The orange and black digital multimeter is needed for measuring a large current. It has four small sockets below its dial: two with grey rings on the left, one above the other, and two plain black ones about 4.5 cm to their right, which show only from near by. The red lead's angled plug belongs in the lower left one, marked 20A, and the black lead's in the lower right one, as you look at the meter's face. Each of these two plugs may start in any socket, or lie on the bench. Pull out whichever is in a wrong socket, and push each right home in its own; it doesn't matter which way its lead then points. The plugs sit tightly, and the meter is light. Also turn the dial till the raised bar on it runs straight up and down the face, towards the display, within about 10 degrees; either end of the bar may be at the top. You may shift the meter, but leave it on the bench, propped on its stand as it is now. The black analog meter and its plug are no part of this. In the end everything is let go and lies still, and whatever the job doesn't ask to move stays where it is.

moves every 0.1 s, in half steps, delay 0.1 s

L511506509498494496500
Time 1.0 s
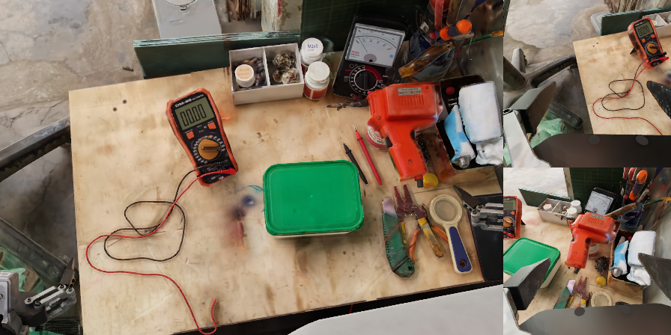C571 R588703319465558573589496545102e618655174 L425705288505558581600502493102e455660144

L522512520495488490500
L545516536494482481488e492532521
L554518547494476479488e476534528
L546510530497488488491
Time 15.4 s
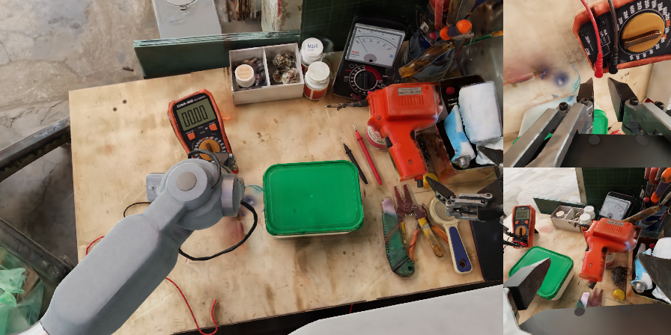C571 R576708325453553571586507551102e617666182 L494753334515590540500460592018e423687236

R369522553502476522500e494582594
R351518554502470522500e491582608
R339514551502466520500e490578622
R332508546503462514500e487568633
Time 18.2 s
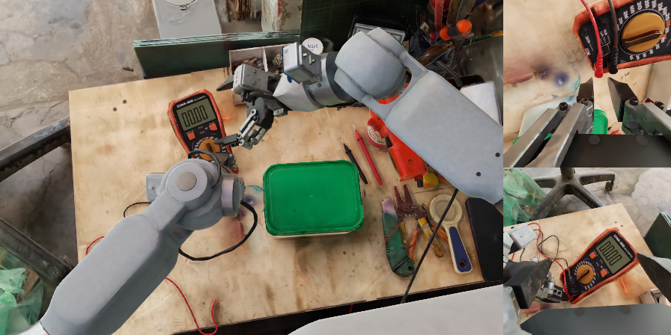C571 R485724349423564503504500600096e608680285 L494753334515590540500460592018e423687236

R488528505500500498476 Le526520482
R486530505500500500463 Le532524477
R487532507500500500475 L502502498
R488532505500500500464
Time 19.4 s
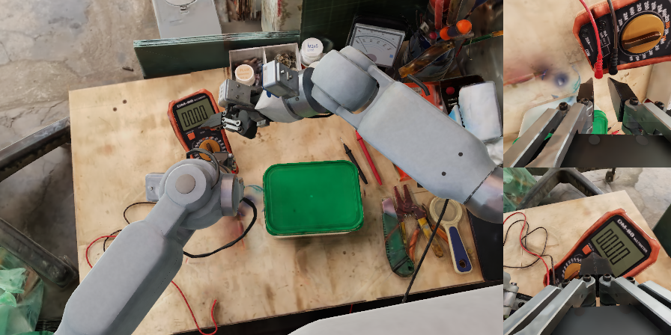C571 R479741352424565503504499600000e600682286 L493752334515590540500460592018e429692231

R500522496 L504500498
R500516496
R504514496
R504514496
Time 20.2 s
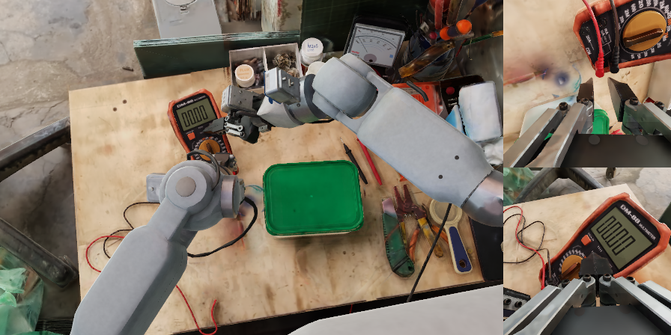C571 R479745352424564503504499600000e599683285 L494753333516590540500460591018e434695228

R504510498 L498502500
R504510498
R504510498
R504510498
R504510498
R504510498
R504510498
R504510498
R504510498
R504510498
R504510498
R504510498
R504510498 L498506502500502500500
R504510498 L498510504
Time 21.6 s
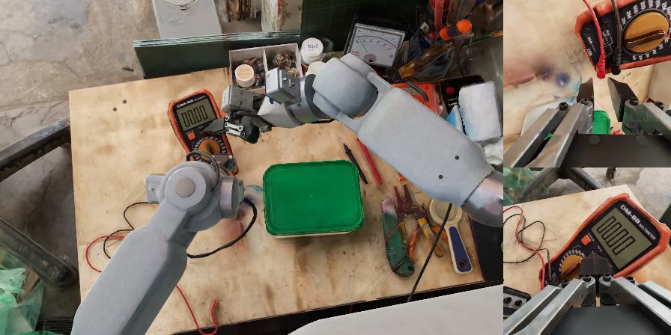C571 R479745352423564503503499600000e600683285 L494753333516590540501460591018e434695227

R504510498 L496512504
R504510498 L498510504
R504510498 L498508504
R504510498 L499506506500500500495
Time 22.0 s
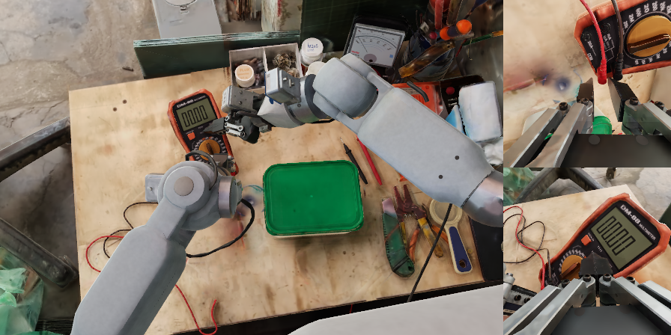C571 R479745352423564503503499600000e600683285 L493755334516590540501460591018e434695227

R504510498 L499506508500500500495
R504510498 L499504506
R504510498 L500502504e510504497
R504510498 L500500504500500500486e510504497
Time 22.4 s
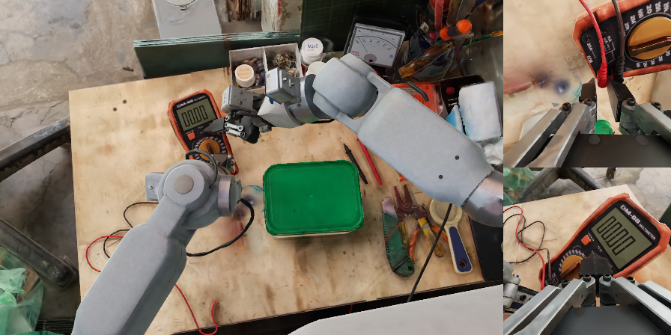C571 R479745352423564503503499600000e600683285 L493757335516591540501460592014e435695228

R504510498 L500500502500500498486
R504510498 L498500500500500500491
R504510498 L498500500500500500491
R504510498 L500500500500500500491
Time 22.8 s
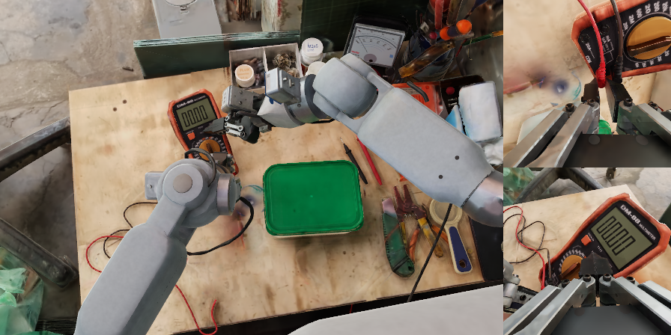C571 R479745352423564503503499600000e600683285 L493757335516590540501460592010e436696227

R504510498
R504510498
R504510498
R504510498
R504510498
R504510498
R504510498
R504510498
R504510498
R504510498
R504510498
R504510498
R504510498
R504510498 L500496498
R504510498 L500492496
R504510498 L502488496
R506510499 L504486496
R506510499 L508480495
R506510499 L509476493
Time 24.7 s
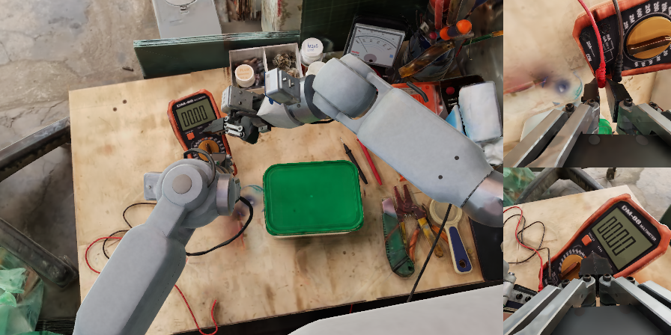C571 R479745351423564503503499600000e599683285 L493756334516591539501460592010e435695227

R506510501 L509474493
R506510501 L509476493
R506510501 L493482489502494498491
R506510501 L479488486502488496491
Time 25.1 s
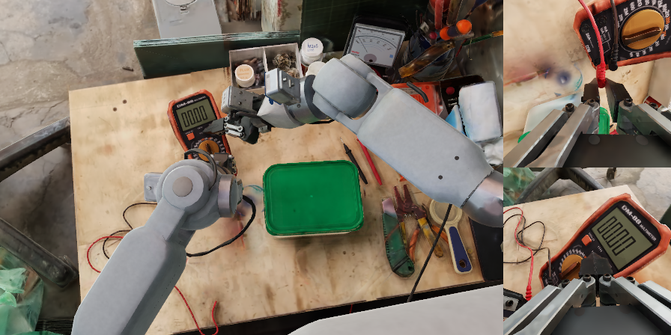C571 R479745351423564503503499600000e599683285 L494751333516591539500460592010e435695226

R506510501 L469494485504486494491
R506510501 L471498488504488494491e510506451
R506510501 L473500488502488494491e516508455
R506510501 L481498492502490494491
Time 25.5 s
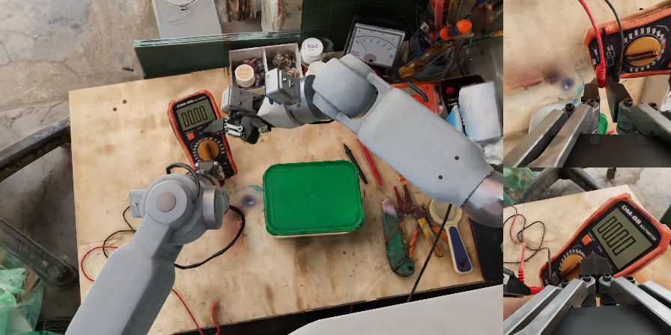C571 R479745351423564503503499600000e599683285 L488751330515589542491458591010e434695219

R506510501 L486496495502492496491
R506510501 L488498497502494498491
R506510501 L490502499e515506483
R506510501 L492506501502496498491e519508484
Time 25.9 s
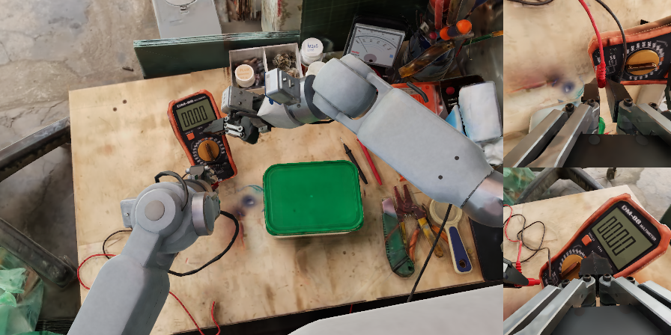C571 R479745351423564503503499600000e599683285 L485751329515588544486458590010e435696214

R506510501 L496508502
R506510501 L492510501
R506510501 L494506501
R506510501 L498504500e515504493
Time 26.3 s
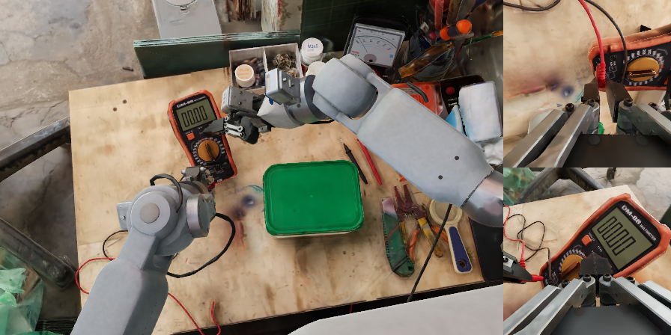C571 R479745351423564503503499600000e599683285 L484752329516588545484457589010e437697212

R506510501 Le514504495
R506510501
R506510501
R506510501
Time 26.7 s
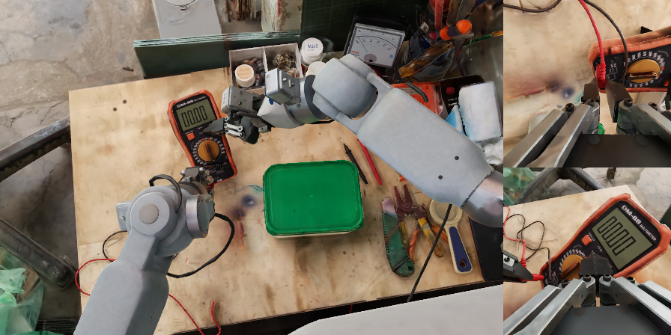C571 R479745351423564503503499600000e599683285 L483753329516588545484457589010e438697211

R506510501
R506510501
R506510501
R506510501
R506510501
R506510501
R506510501
R506510501
R506510501 L496498500
R506510501 L492498497500504498491
R506510501 L494500498
R506510501 L492502501
R506510501 L498504502
R506510501 L498508502
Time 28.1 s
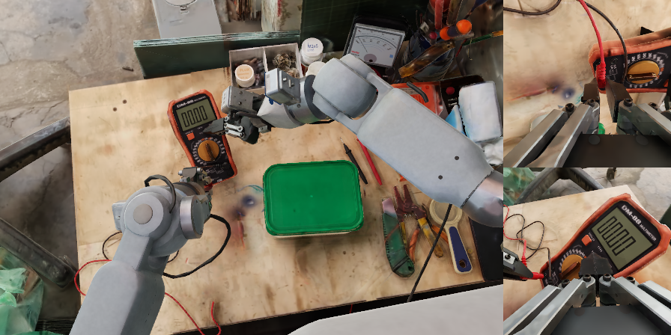C571 R479745351423564503503499600000e599683285 L483753329517588545485457589010e438697211

R506510501 L498510504
R506510501 L498512506
R506510501 L500508504
R506510501 L500508504
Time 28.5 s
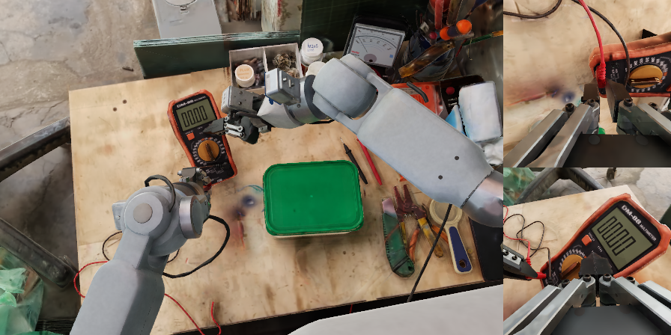C571 R479745351423564503503499600000e599683285 L482755330517588545485457589010e438697211

R506510501 L498510506
R506510501 L498508504
R506510501 L500508504
R506510501 L499510506
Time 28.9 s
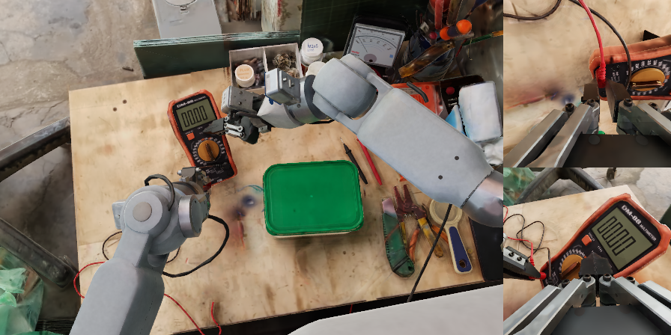C571 R479745351423564503503499600000e599683285 L482756330517588545486457589010e438697211

R506510501 L500508504
R506510501
R506510501
R506510501
R506510501
R506510501
R506510501
R506510501
R506510501
R506510501
R506510501
R506510501
R506510501
R506510501 L500502502500500500514
R506510501 L500500502500500500509
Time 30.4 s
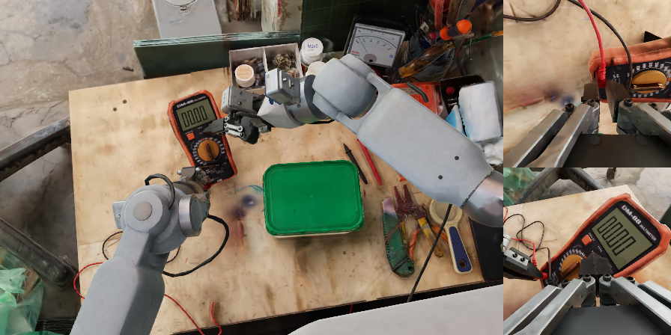C571 R479745351423564503503499600000e599683285 L482757331517588545485457589011e439697212

R506510501 L505482492500500500506
R506510501 L509458485
R506510501 L522460500500506502500
R506510501 L529474514499512506500
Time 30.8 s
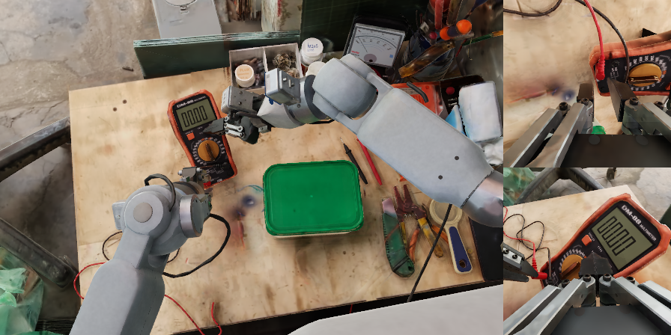C571 R479745351423564503503499600000e599683285 L483753329517588544486458590018e438697212

R506510501 L530480525499512506500
R506510501 L524486520500510504500
R506510501 L519490516500506504500
R506510501 L511494509
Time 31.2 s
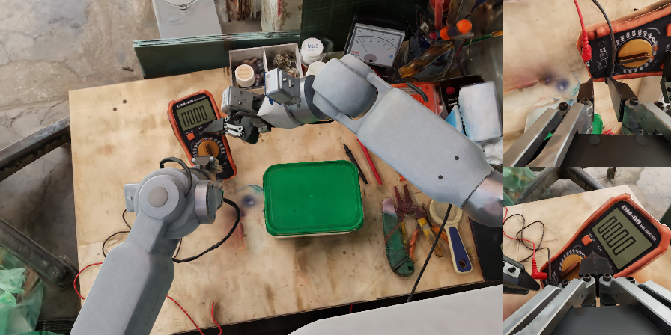C571 R479745351423564503503499600000e599683285 L488750333517589542494458591018e438697219

R506510501 L509498509500504500500
R506510501 L507502509e486494521
R506510501 L507502511498504502500e486494525
R506510501 L503502510498504504500
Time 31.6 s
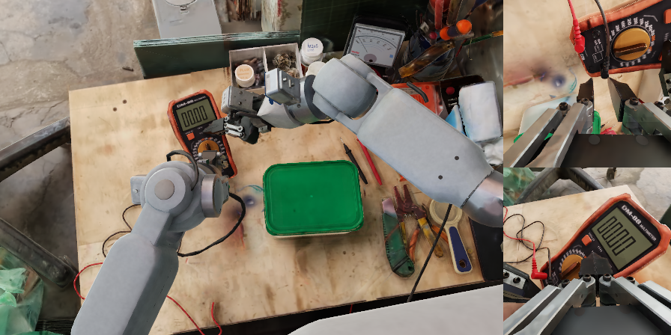C571 R479745351423564503503499600000e599683285 L490750334518589541496459591018e438697222

R506510501 L505500510
R506510501 L509502509500504502500
R506510501 L505500506
R506510501 Le487494509
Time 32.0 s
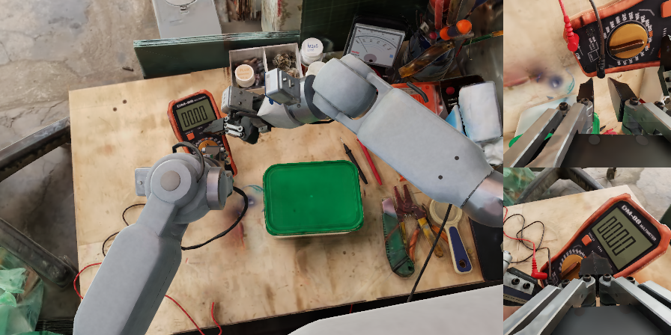C571 R479745351423564503503499600000e599683285 L491750336517590540498459591018e438697226

R506510501 Le488494505
R506510501
R506510501
R506510501
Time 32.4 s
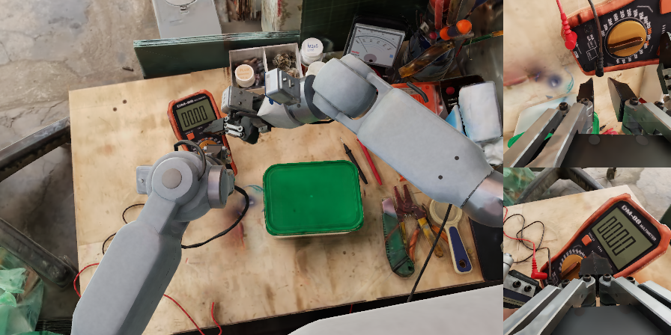C571 R479745351423564503503499600000e599683285 L492750336517590540499459591018e437696227

R506510501
R506510501
R506510501
R506510501
R506510501
R506510501
R506510501
R506510501
R506510501 L500506502
R506510501 L500512504
R506510501 L498516504500502502500
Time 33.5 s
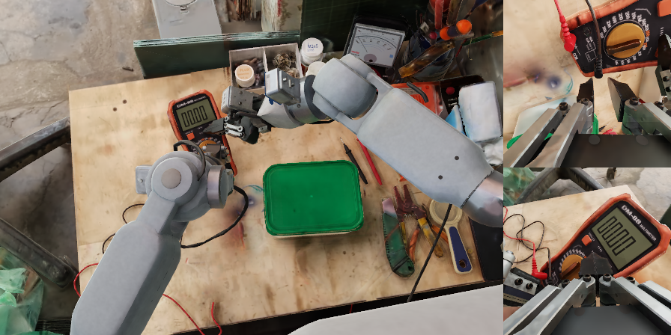C571 R479745351423564503503499600000e599683285 L491750337517590541499459591018e436696227

R506510501 L500512502
R506510501 L500510504
R506510501 L499512506
R506510501 L502514504
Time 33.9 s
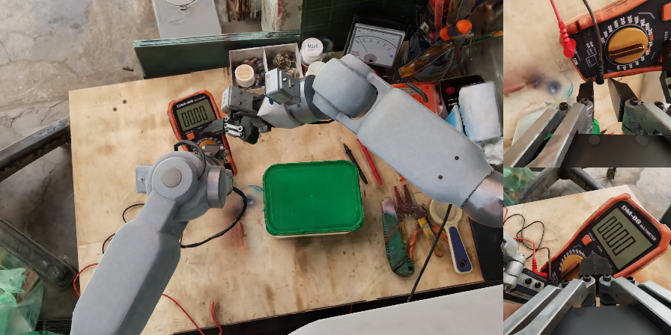C571 R479745351423564503503499600000e599683285 L490753338516590541500459591018e436696227

R506510501 L502512504e493496507
R506510501 L502506502498500500482e491496507
R506510501 L496504500500500500482
R506510501 L498502500500500500490
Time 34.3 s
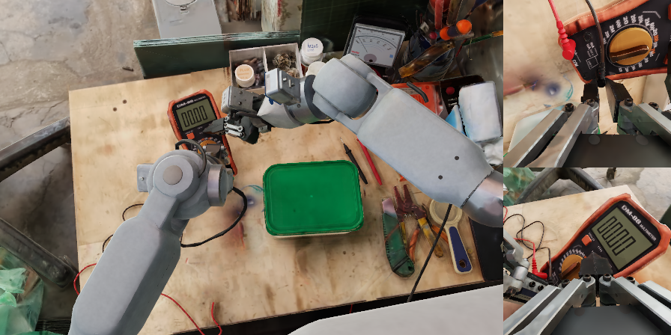C571 R479745351423564503503499600000e599683285 L491754338517590540500459591010e436695228

R506510501 L498502500500500500491
R506510501 L500502500500500500491
R506510501 L500502500500500500491
R506510501
R506510501
R506510501
R506510501
R506510501
R506510501
R506510501
R506510501
R506510501
R506510501
R506510501
R506510501
R506510501
R506510501 L500498500
R506510501 L500494498
R506510501 L500490496
R506510501 L502486494
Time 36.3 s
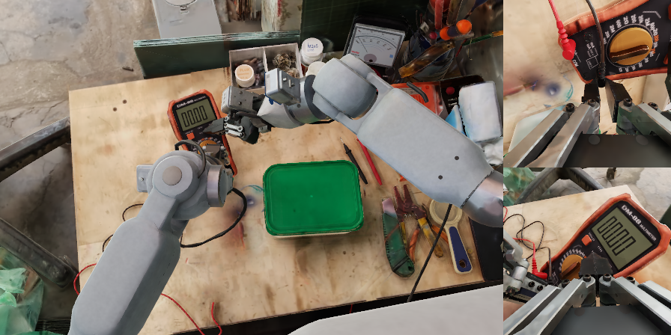C571 R479745351423564503503499600000e599683285 L490754338517590540500459591010e436695228

R506510501 L505480492
R508510501 L507476491
R508510501 L509474491
R508510501 L509474491
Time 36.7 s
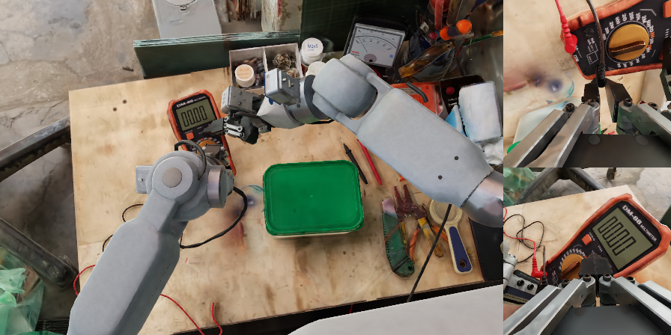C571 R479745351423564503503500600000e599683285 L491751337517590540500459591010e435695228

R508510501 L509488485
R508510501 L510500481
R506508501 L512506479
R506508501 L509504485
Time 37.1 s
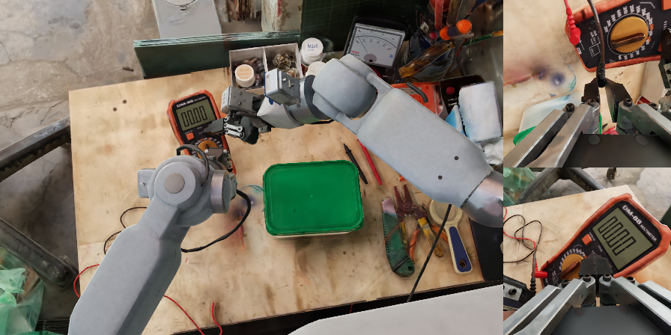C571 R479745351423564503503500600000e599683285 L492749334517590541500459591010e435695226

R506508501 L505506492
R506508501 L502508496
R508508501 L502512496
R506508501 L504514494
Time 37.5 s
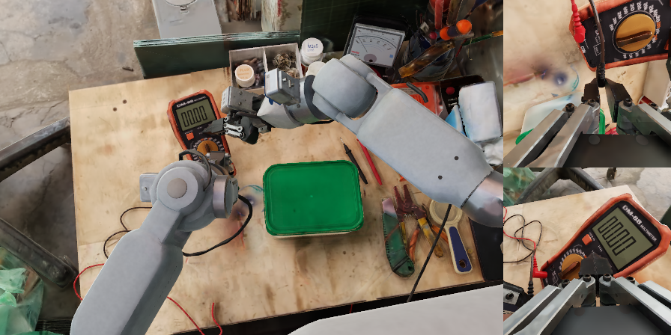C571 R479745351423564503503500600000e599683285 L492751334517590541500458591010e435695225

R506508501 L505512492
R506508501 L506506495
R506508501 L506502497
R506508501 L506500497
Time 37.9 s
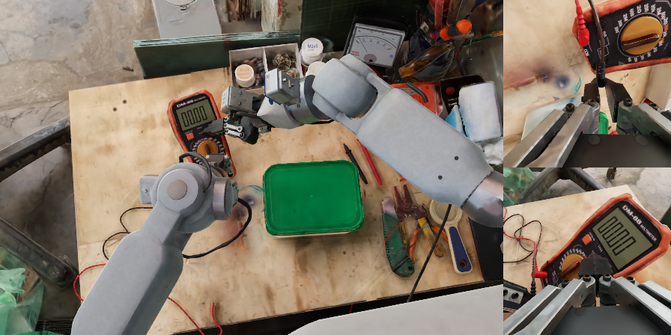C571 R479745351423564503503500600000e599683285 L492752333516590541500459591010e435696225

R508508501 L506500497
R508508501 L506500497
R506508501 L504498498
R506508501 L504498498
R506508501
R506508501
R506508501
R508508501
R506508501
R506508501
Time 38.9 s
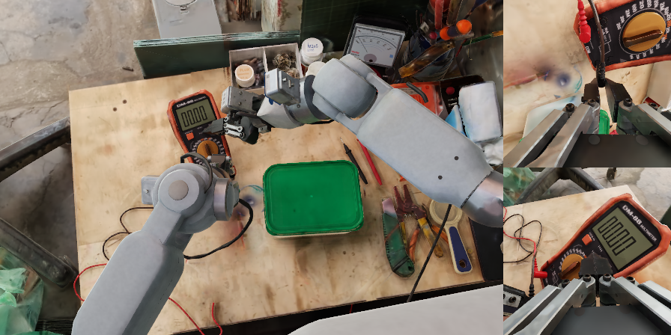C571 R479745351423564503503500600000e599683285 L493752333517590540500459591010e435696225

R508508501 L498502500
R506508501 L496502498500504500491
R506508501 L494506499
R506508501 L490508503
R506508501 L492512503
R506508501 L492514505
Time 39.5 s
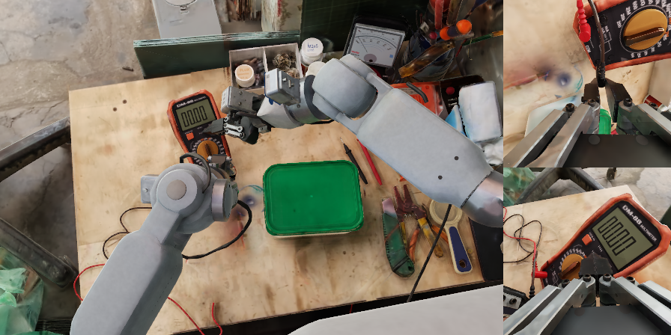C571 R479745351423564503503500600000e599683285 L493753333518590540502459591010e435695225

R508508501 L494512503
R506508501 L494514505
R506508501 L491518507
R506508501 L489518507
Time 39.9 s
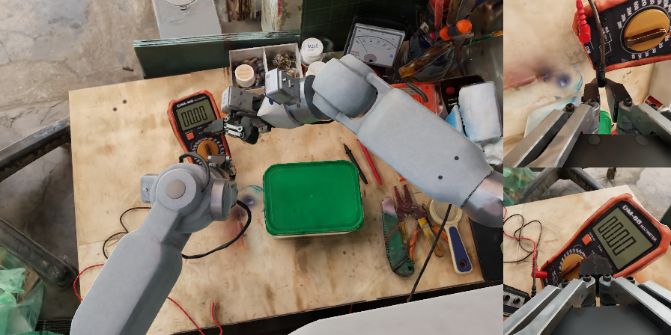C571 R479745351423564503503500600000e599683285 L494754333519590540502459591010e435696225

R506508501 L485520507
R506508501 L481522508
R506508501 L479522508
R506508501 L475520506
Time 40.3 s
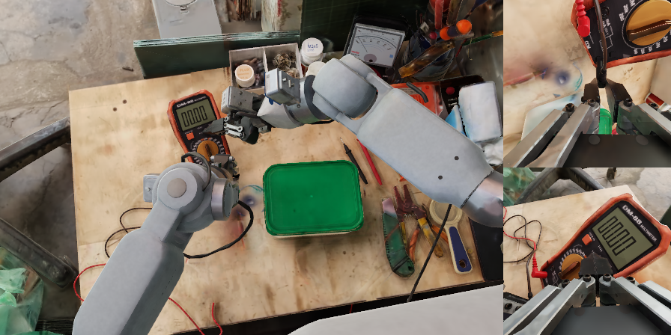C571 R479745351423564503503500600000e599683285 L495754334521589540502459591010e436696225

R506508501 L473518506499496506491
R506508501 L471516506499496506491
R506508501 L471516506499496506491
R506508501 L471516506499496506491
